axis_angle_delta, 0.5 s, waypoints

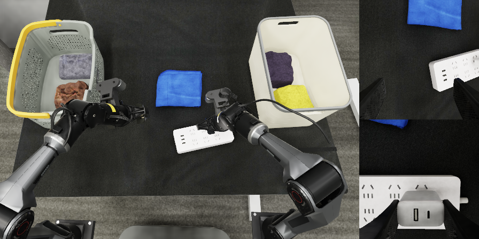R 340 -164 90, 25 6 -97, 19 -98 -1, 47. L 338 104 198, 29 -39 -87, -2 -92 40, 73. Camera 36 -21 958, 35 -2 -94, -4 -100 0

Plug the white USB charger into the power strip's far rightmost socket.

right position: 0.2 -0.1 -0.1; rotation: -0.91 -0.19 -0.37 0.2; gripper: 0.4
left gripper: 7.3
